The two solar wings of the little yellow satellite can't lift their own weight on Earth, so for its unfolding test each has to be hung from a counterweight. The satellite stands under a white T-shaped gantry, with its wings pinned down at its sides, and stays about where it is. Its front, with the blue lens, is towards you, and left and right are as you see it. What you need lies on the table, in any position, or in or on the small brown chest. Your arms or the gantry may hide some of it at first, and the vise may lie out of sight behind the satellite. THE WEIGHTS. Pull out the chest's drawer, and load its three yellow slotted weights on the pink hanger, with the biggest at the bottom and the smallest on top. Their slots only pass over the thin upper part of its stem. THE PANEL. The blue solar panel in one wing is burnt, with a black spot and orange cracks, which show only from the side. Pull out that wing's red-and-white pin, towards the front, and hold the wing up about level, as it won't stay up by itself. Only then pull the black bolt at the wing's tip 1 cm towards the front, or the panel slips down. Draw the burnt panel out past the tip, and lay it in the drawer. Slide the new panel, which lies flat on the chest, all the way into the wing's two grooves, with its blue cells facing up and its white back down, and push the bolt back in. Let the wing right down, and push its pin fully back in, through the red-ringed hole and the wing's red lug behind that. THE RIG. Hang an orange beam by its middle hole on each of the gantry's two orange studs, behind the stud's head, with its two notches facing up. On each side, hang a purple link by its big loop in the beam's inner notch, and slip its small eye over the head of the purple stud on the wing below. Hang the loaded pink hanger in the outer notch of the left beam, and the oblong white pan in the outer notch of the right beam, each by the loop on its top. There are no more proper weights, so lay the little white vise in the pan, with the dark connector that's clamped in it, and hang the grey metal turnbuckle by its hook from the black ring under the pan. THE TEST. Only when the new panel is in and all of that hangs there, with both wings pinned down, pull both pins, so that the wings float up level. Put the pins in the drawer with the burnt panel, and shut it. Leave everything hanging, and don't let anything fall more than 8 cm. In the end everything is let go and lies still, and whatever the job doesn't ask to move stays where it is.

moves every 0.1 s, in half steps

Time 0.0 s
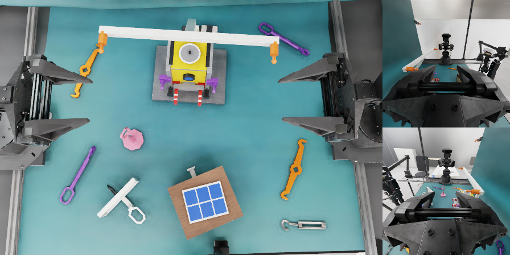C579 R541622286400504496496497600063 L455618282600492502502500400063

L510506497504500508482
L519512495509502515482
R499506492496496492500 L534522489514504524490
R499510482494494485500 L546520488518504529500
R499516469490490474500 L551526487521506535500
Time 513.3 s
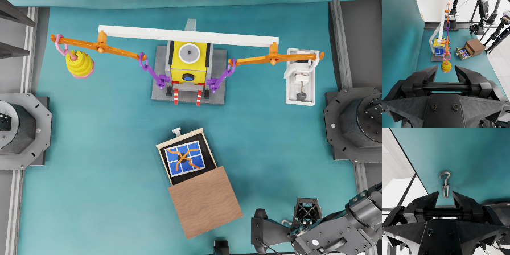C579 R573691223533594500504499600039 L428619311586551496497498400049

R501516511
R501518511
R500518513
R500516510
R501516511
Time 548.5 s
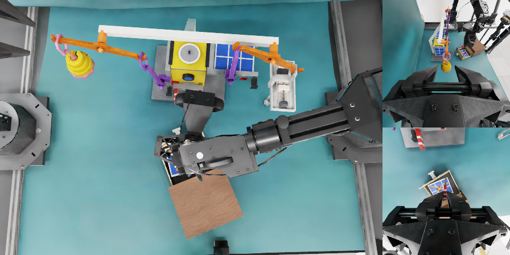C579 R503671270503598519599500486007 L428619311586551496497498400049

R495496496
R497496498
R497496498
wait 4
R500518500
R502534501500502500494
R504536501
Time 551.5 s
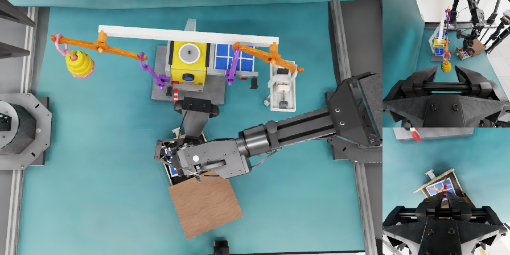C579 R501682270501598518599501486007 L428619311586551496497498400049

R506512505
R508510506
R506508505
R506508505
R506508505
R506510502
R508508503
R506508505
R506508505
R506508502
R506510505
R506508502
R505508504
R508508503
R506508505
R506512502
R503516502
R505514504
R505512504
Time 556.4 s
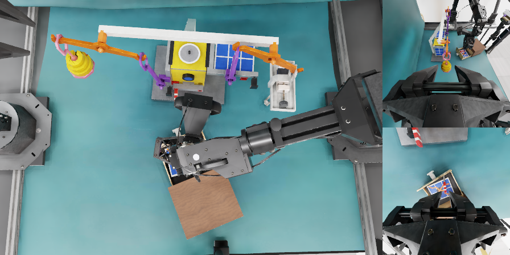C579 R501675271503598520599500485021 L428619311586551496497498400049

R479460537530490504500
R472474554539488503500
R470484560543490501500
R469488562547492499500
R469488555544492499500
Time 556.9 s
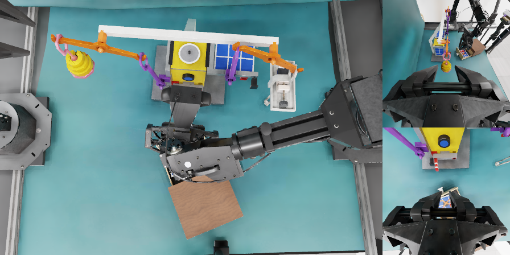C579 R496671284502588548600503491021 L428619311586551496497498400049

R477490535531494499500
R479492524526494500500
R480490522523494500500
R482494519524494499500
R483490515520496501500
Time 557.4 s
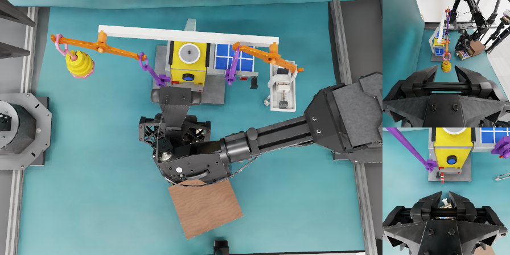C579 R493671292502577564600503494021 L428619311586551496497498400049

R487492507513496500500
R489492504510496500500
R489492504512496502500
R488492506513498500500
R487492507513498500500
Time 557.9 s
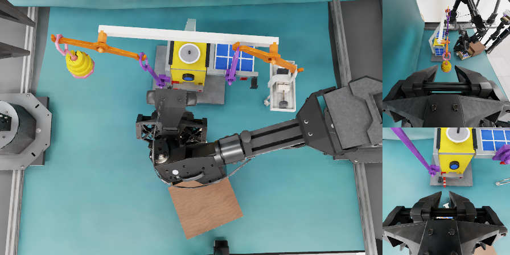C579 R491671295502571570600502495021 L428619311586551496497498400049

R489492504513498500500
R492492501507496501500
R494492498
R493492492
R495492493
R495492493
R495494493
R495492493
R495492493
R495492493
R495492493
R495492493
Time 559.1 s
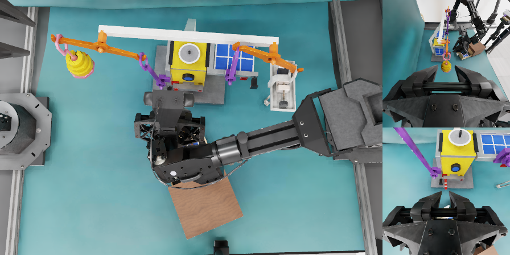C579 R490670296502569573600502495021 L428619311586551496497498400049

R495492493
R498496493
R499498494
R499496494
R498496493
R498498493
R499496494
R499498494
R499498494
R501498496
R499496494
R499498494
R498496493
R498496496
R501512511502500501505
R502522527500502500505
R503524528
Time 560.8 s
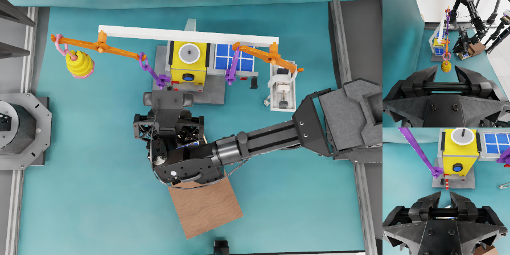C579 R489672297500569573600503497025 L428619311586551496497498400049

R507528533
R509528530
R509526527
R505522522
R505520522
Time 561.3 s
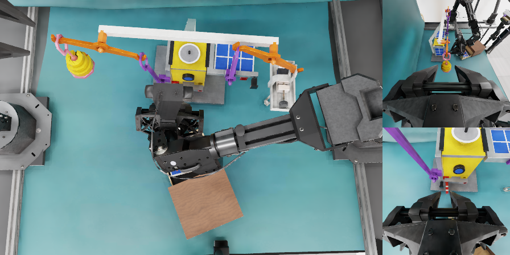C579 R490676301501569572600502496025 L428619311586551496497498400049

R506514518
R508516516
R508516516
R506514515
R507512521
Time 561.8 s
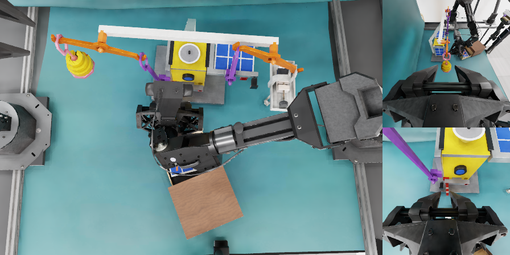C579 R489678303501569572600502497025 L428619311586551496497498400049

R506514518
R506514515
R507510513
R507506511
R508506509
R508506506
R508506506
R507504508
R508506509
R507504508
R507504508
R508506509
R507504511
R507504508
R508506506
R507504508
R507504508
R508506509
R507504508
R508504509
R507504508
R507504508
R508504509
R507504508
R507504508
R507504508
R507504508
R510508510
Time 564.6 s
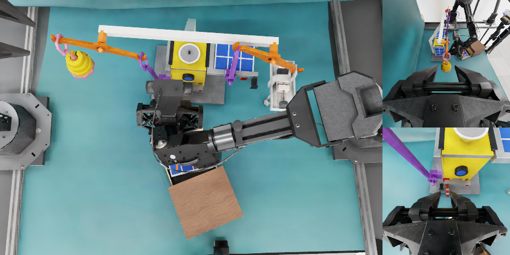C579 R489679304501569572600502496025 L428619311586551496497498400049

R511510509
R509508507502500497500
R509506507
R506504505
R503502502
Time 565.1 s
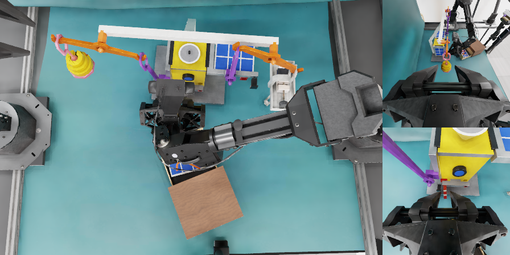C579 R491681306502568573600501496025 L428619311586551496497498400049

hold
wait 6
R497492498499500502500
R492484491498500503500
R491486493
R491484493
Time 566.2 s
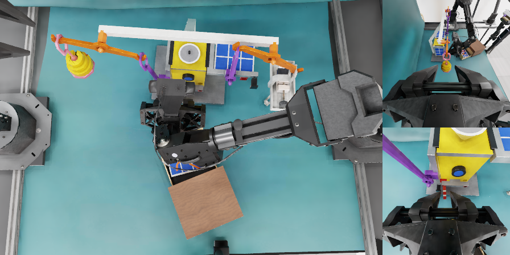C579 R492681306503568573600500495025 L428619311586551496497498400049

R492488494
R492488494
R492488494
R491488495
R494490495
R494490495
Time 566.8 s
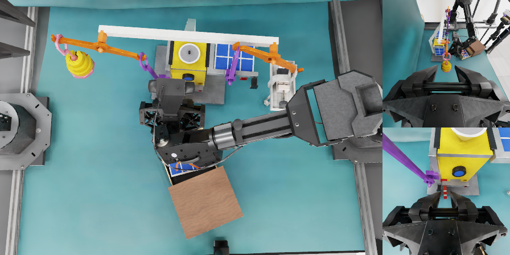C579 R491680306503568573600501495025 L428619311586551496497498400049

R494490495
R494490495
R494490495
R494490495
R495492493
R495492496
R495490493
R494492495
R494492495
R495492496
R495492493
R494492495
R495490493
R495492496
R494490495
R494492495
R494492495
R495492493500498503475
R494490495499498504475
R495492493499498502487
R495492496499500502494
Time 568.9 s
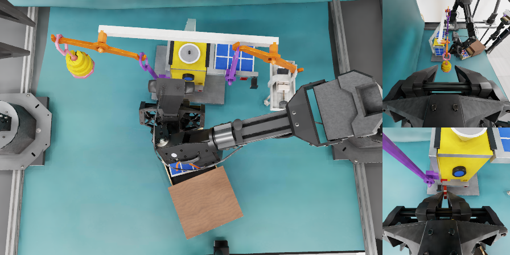C579 R491680306503568573600501495007 L428619311586551496497498400049

R495492493500498503494
R495492493500498503494
R495492493
R495492493
R495492496
R495492496
R497492498
R497492498
R497492498
R497492498
R495492496
R497494498
R497492498
R497492498
R497494498
R497492498
R497492498
R497494498
R497492498
R497494498
R497492498
R497492498
R497494498
R497494498
R498494496
R497492498
R497492498
R497498488
R497504478500500500494
R496504469
R496504463
R496504456
R496506456
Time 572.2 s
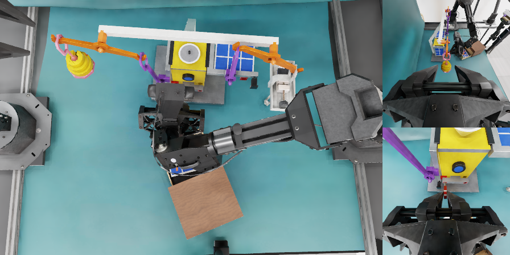C579 R491680303503569573600501494007 L428619311586551496497498400049

R495506455
R496508456
R494492459496500502494
R493484464492502504494
R494472462479506507494
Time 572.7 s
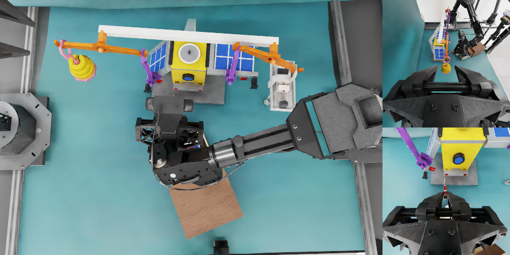C579 R489677294501571571600504495007 L428619311586551496497498400049

R495460458467508509494
R496454443458506510494
R496456431457504509494
R500464423455504505494
R501470422456502504494
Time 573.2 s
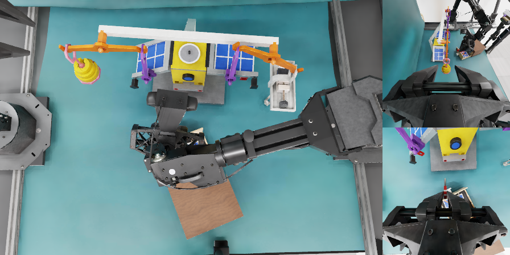C579 R489670282500588548599507488007 L428619311586551496497498400049

R503480441469500504494
R504484447473498502494
R502488446472498500494
R502492446473498499494
R500492459480498499494
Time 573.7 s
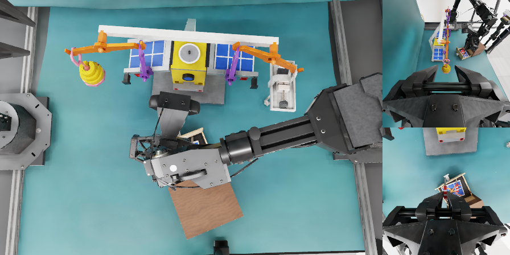C579 R490668272500595530599505486007 L428619311586551496497498400049

R499500469484498498494
R500506474486500499494
R500512477487500497494
R502516481488500496494
R502520484488500496494
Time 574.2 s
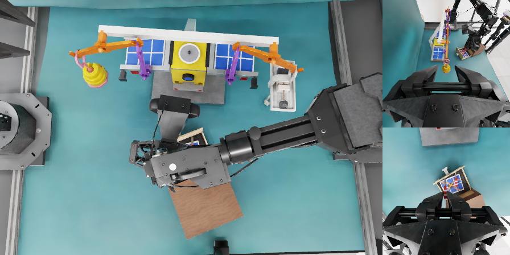C579 R490668268500597522599503486007 L428619311586551496497498400049

R502522484489500494494
R503524487489502494494
R502522491492500494494
R501522498495500493494
R499522502
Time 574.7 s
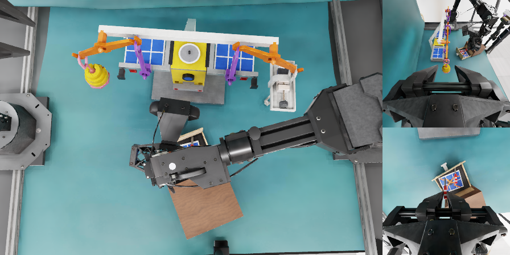C579 R490669265501598518599501486007 L428619311586551496497498400049

R499520502
R500518503
R500518500
R499516502
R500516503
R499516502
R498516503
R499516502
R499518502
R499518502
R499518502
R500518500
R499516502
R500518500
R499518502
R499516502
R499516502
R500518500
R499518502
R499516502
R499516502
R500518500
R500538503498502496494
R503558502499504494494
R505556504499504492494
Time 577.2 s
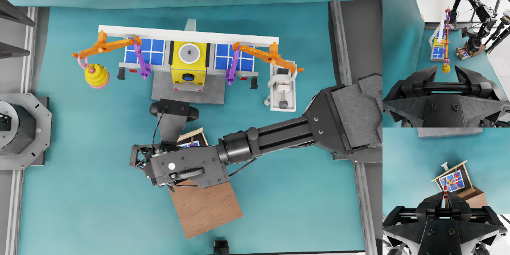C579 R490672265501598518599501486007 L428619311586551496497498400049

R508556503499504492494
R506558505501504493494
R508558503499504494494
R508548503499502494494
R506542505501502493494
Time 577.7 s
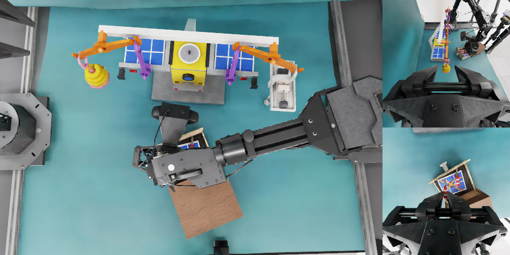C579 R490678266502598518599501486007 L428619311586551496497498400049

R508542503499502492494
R508542503499504492494
R508540503499504494494
R508540503499502494494
R508542503499502494494
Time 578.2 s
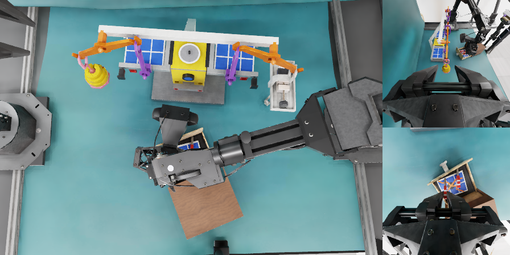C579 R490682265502598518599501485007 L428619311586551496497498400049

R508540503498502493494
R508534503499502492494
R509528505499504492494
R509526505499504494494
R505522504
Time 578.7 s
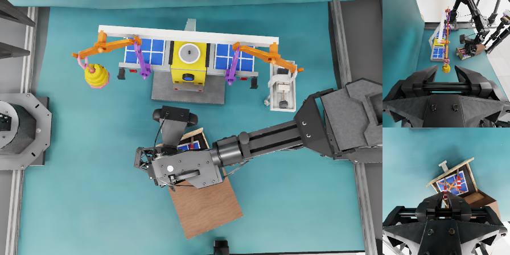C579 R490684266503598518599500485007 L428619311586551496497498400049

R508524503499502494494
R508522503499502494494
R508522503499502494494
R508522503499502494494
R508522503499502494494
R508520503499502494494
R506518502
R505518504499502494494
R506518505499502494494
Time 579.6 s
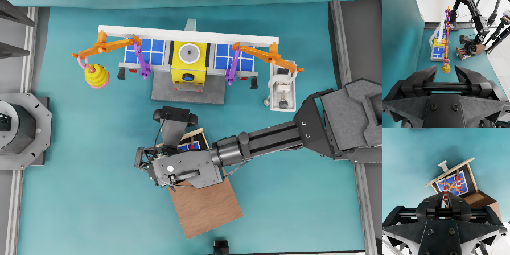C579 R490684266503598518599500485007 L428619311586551496497498400049

R505516504
R505516504
R504516501
R504516501
R505516504
R505516504
R505516504
R503512502
R505514504
R504512501
R504510501
R503512502
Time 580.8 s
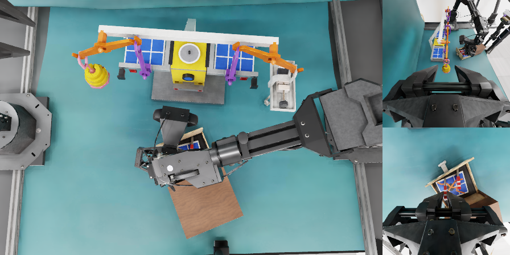C579 R491685266503598518599499485007 L428619311586551496497498400049

R502502501498502499516
R500494500498502499516
R500472497499500502512
R496448492
R494428485
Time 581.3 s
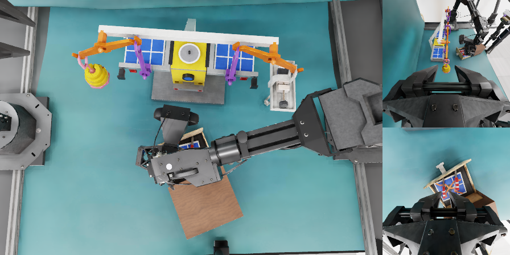C579 R492684266507598518599496484021 L428619311586551496497498400049

R492414481498498506500
R489422504500488510500
R486436530503478512500
R482446552506468515500
R484458569510464513500
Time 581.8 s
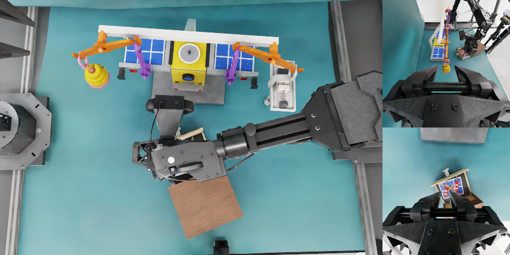C579 R490675271501598521600499498021 L428619311586551496497498400049

R486468573511462512500
R488474567513464510500
R492478542508476509500
R495486532506478505500
R496490527506478505500
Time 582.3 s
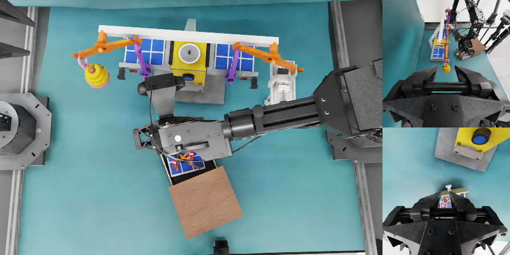C579 R489674282494596526598501519021 L428619311586551496497498400049

R496492527506480505500
R496488525503484505500
R496486518503486505500
R496486515503488505500
R496488515503488505500
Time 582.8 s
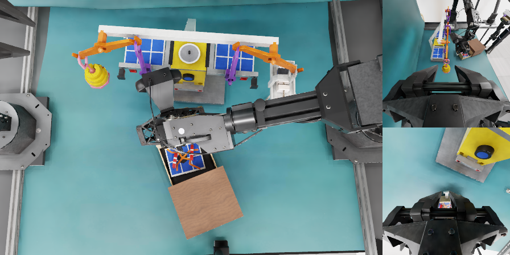C579 R489677288491596528595499531021 L428619311586551496497498400049

R496486515502490504500
R496484515502490504500
R496484512502492504500
R494480508501494506500
R496478502501498506500
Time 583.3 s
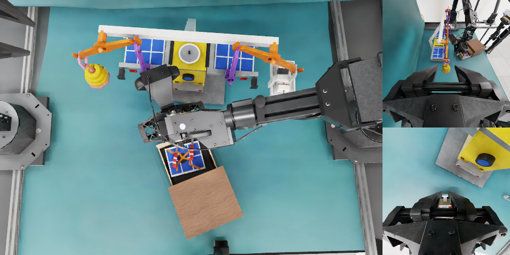C579 R489679290491595528593498536021 L428619311586551496497498400049

R494476501501498506500
R496478499501498506500
R496478499501498506500
R494476498501498506500
R494478498501498506500
R494476498501498506500
R493476499499498507500
R494478498501498506500
R494476498501498506500
R496476499
R497478498
R496478499
R496478499
R494476498501498506500
R494478498
R496476499
R494476498499500507500
R494478498
R494478498
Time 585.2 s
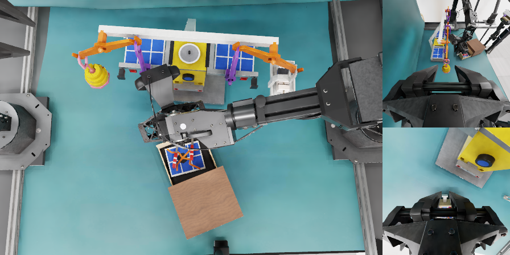C579 R489679290490595529593498536021 L428619311586551496497498400049

R495476496
R495476496
R497482498
R496486499
R497486498
R497488498
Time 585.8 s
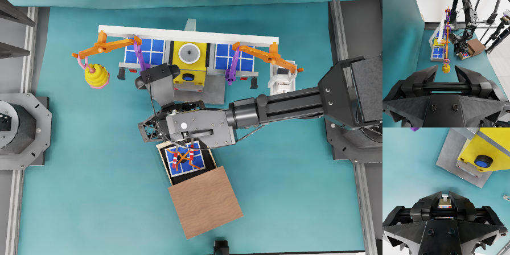C579 R489678290489595528593499537021 L428619311586551496497498400049

R497506498500498503487
R498528496500498503487
R497544495502498501492
R498556493
R503542480497496498500
